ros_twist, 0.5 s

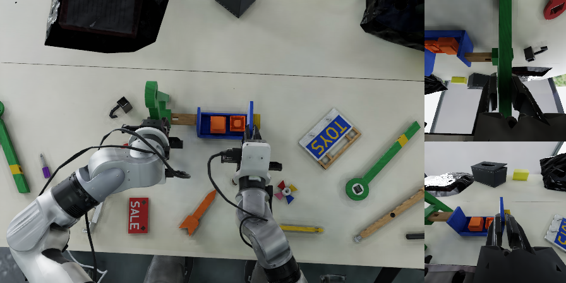R 360 -37 77, 97 5 -25, 5 -100 1, 7. L 353 144 95, 65 5 -76, -6 100 1, 16. Camera 145 19 834, 24 2 -97, 10 -100 0

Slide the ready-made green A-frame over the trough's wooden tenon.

right_twist: {linear: {x: 0.000, y: 0.000, z: 0.000}, angular: {x: 0.01, y: 0.00, z: 0.00}}
right_gripper: {position: 0.000}
left_twist: {linear: {x: -0.001, y: -0.016, z: 0.000}, angular: {x: -0.01, y: 0.00, z: -0.01}}
left_gripper: {position: 0.000}
